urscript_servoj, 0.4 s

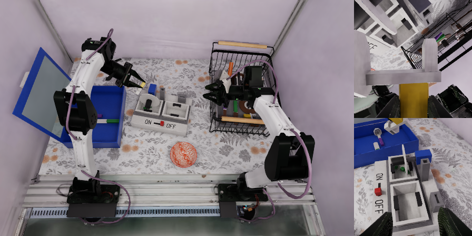R joints 3 84 65 -29 -57 -43, 349 -151 248, 33 85 -42, 93 -37 -1, 37. L joints -7 124 123 -85 52 -52, 407 124 228, -5 -78 -62, 70 -47 53, 22. Camera -165 8 937, 50 -4 -87, -2 -100 4
servoj([0.0514, 1.4709, 1.1397, -0.5122, -0.9888, -0.7507]) # right
rq_move(154) # right
servoj([-0.1144, 2.1716, 2.1510, -1.4805, 0.8998, -0.9084]) # left
rq_move(195) # left

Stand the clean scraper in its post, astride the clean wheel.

rq_move(152) # right
servoj([-0.1594, 2.2396, 2.2752, -1.4304, 1.0656, -1.3822]) # left
rq_move(229) # left
